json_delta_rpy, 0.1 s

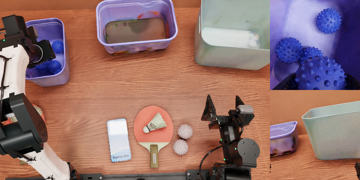R 242 -258 183, 100 0 -3, -1 -99 -16, 93. L 450 354 127, 40 -1 -91, 32 -93 16, 52. Camera 20 34 893, 35 -1 -94, -3 -100 0

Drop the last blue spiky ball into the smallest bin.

{"left": {"position": {"x": -0.4, "y": -0.2, "z": -0.3}, "rotation": {"roll": 0.0, "pitch": -0.1, "yaw": -0.1}, "grip": 0.87}}
